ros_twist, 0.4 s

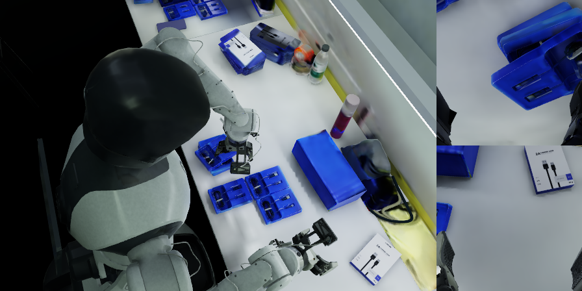R 458 -250 219, 82 10 -57, 14 -99 2, 120. L 362 198 87, -5 2 -100, -93 35 5, 119. Camera 56 -435 1348, 18 47 -86, 94 -35 0

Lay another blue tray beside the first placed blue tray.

right_twist: {linear: {x: 0.000, y: 0.000, z: 0.000}, angular: {x: 0.00, y: 0.00, z: 0.00}}
right_gripper: {position: 0.120}
left_twist: {linear: {x: -0.075, y: 0.090, z: 0.000}, angular: {x: -0.06, y: -0.07, z: -1.45}}
left_gripper: {position: 0.120}
